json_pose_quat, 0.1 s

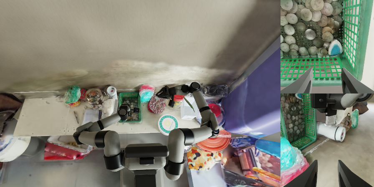R 425 -123 333, 1 85 -52, -2 52 85, 26. L 373 123 116, 4 1 -100, -100 6 -4, 36. Camera -90 35 1350, 46 -3 -89, -4 -100 1
{"right": {"position": [0.425, -0.123, 0.333], "rotation": [0.009, -0.008, 0.872, 0.489], "gripper": 0.026}, "left": {"position": [0.373, 0.123, 0.116], "rotation": [0.016, -0.684, 0.730, -0.010], "gripper": 0.036}}

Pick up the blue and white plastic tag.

{"right": {"position": [0.425, -0.116, 0.334], "rotation": [-0.005, -0.015, 0.872, 0.489]}, "left": {"position": [0.374, 0.123, 0.112], "rotation": [0.030, -0.693, 0.720, 0.009], "gripper": 0.037}}
